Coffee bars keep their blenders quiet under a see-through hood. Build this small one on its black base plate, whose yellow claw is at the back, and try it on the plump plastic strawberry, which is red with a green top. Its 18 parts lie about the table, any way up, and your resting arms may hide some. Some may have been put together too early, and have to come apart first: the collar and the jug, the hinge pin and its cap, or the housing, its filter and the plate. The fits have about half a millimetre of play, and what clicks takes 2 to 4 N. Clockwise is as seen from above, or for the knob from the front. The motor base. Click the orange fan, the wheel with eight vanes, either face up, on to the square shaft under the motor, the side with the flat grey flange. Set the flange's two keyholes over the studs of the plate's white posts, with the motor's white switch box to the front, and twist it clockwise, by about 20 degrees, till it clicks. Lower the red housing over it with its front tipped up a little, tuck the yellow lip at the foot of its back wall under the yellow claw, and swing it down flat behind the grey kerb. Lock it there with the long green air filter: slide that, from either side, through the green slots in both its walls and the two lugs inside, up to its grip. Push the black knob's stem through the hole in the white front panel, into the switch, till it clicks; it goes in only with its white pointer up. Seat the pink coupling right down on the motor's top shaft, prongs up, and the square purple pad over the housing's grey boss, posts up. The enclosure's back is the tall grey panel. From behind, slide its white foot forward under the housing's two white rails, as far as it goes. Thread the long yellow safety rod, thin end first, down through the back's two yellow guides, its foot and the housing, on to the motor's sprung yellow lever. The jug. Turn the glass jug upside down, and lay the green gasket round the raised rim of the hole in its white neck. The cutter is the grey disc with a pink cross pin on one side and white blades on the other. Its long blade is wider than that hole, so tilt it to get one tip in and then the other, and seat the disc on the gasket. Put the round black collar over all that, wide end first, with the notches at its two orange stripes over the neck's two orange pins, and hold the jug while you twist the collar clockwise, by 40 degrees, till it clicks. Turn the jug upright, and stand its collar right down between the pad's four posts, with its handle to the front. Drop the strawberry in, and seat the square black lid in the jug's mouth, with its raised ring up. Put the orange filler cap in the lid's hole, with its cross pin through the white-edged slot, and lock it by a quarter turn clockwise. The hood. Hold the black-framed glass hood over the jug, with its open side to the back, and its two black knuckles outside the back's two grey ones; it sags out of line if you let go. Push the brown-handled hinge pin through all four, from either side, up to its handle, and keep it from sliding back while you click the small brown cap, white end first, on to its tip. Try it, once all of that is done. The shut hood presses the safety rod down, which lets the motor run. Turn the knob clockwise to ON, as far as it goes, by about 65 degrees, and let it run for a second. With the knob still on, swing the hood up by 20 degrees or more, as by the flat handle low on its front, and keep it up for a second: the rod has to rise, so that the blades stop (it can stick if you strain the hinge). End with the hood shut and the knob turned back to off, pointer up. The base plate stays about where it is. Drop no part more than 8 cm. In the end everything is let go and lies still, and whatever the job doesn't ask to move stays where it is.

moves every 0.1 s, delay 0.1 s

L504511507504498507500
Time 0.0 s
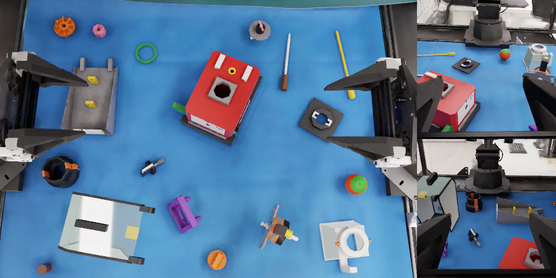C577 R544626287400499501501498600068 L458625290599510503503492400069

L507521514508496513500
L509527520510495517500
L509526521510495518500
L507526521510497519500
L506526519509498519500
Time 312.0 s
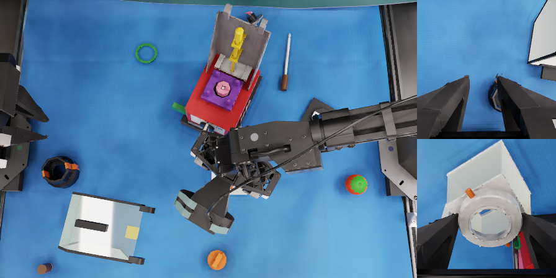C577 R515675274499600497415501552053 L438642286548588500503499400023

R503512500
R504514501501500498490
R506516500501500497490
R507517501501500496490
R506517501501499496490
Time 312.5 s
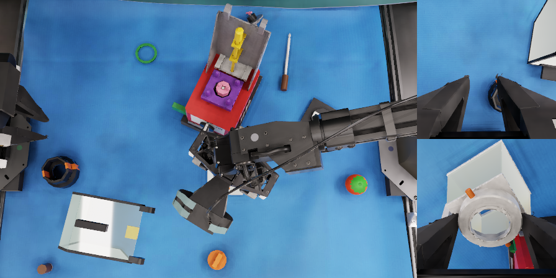C577 R514675274497600497415499553053 L438642286548588500503499400023

R507519501501499496490
R507517501501499496490
R507515501501499496490
R507515501501499496490
R507514501501499496490
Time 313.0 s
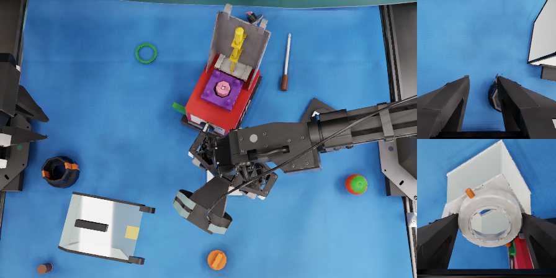C577 R514677274497600497415499553053 L438642286548588500503499400023

R508514501501499496490
R506510500501500497490
R503506499
R501503499
hold
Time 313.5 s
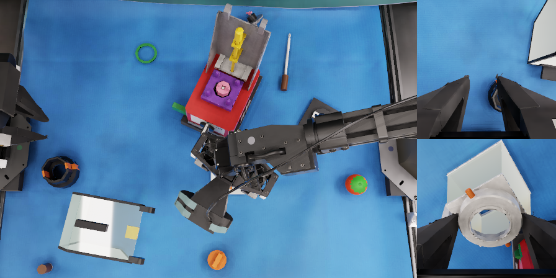C577 R515680275500600498415501553053 L438642286548588500503499400023

R501501499500500500514
R501501499500500500506
hold
hold
hold
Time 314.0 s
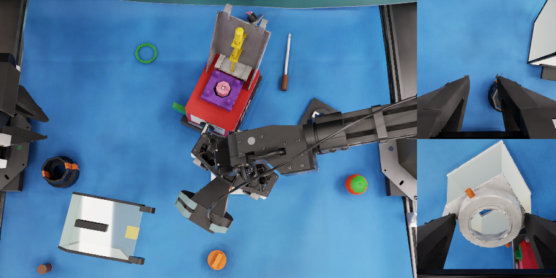C577 R516680275500600498415501552060 L438642286548588500503499400023

hold
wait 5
R500484500 L511501507499495503540
R500470500 L522503515499490507540
R498463499 L525502518499488507531
R500455500500503505500 L527503520499488507512
